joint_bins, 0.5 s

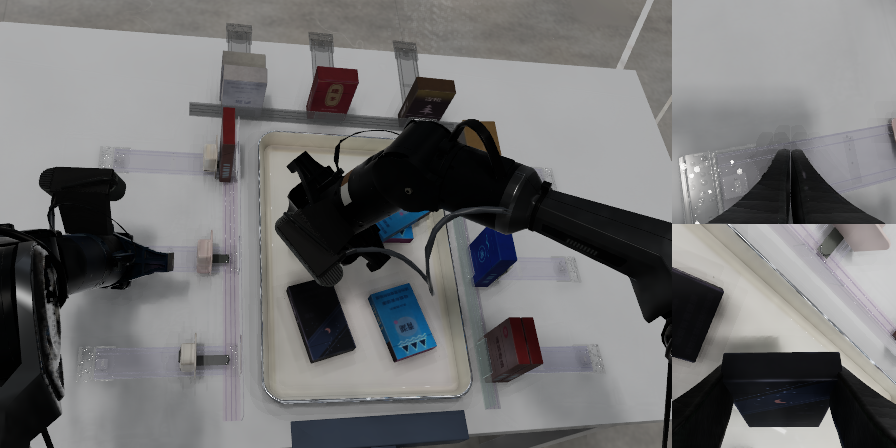R joints 51 119 -91 1 49 -85, 308 67 88, 17 26 -95, 71 64 30, 50. L joints 9 100 -30 -94 24 104, 309 266 17, 45 -31 -84, -16 -95 27, 0. Camera -8 199 719, 45 -23 -87, -9 -97 21

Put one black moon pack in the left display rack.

114 123 133 192 125 133 113 127 128 128 124 127 130 0
